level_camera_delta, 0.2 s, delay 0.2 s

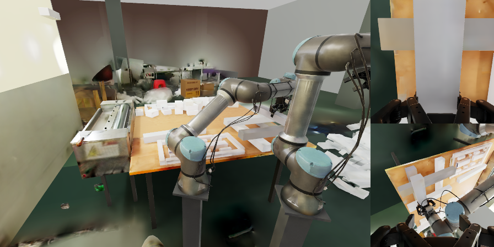R 831 165 879, -49 61 62, -85 -51 -17, 88. L 692 458 1232, -4 99 16, -97 0 -23, 65. Camera 597, 0 39 92, 100 1 0

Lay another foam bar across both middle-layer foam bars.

R500500500500500500501 L499508501501500500523
